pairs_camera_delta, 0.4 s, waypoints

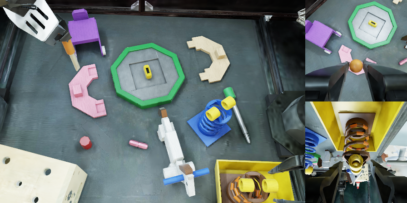R 263 181 549, -69 28 66, -3 91 -42, 50. L -188 -143 535, 33 9 94, 69 66 -30, 19. Camera 699, 5 -44 -90

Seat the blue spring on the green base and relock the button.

R: position x=+25 y=-39 z=-35 rotation rx=+3.8 ry=+6.0 rz=-6.1 grip=+1 | L: position x=+0 y=+0 z=+0 rotation rx=-0.1 ry=+0.1 rz=-0.1 grip=-19
